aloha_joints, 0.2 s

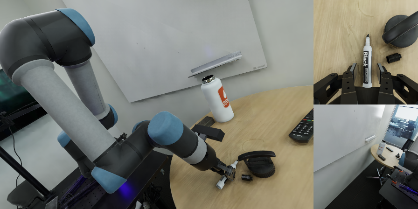R joints -270 -51 122 -163 -70 -80, 510 217 29, 5 34 -94, 99 -16 0, 38. Camera 771 -50 455, -79 54 -31, 61 63 -48
[-4.713, -0.898, 2.122, -2.850, -1.225, -1.400, 0.44]

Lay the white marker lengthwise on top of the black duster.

[-4.707, -0.888, 2.116, -2.859, -1.228, -1.396, 0.45]
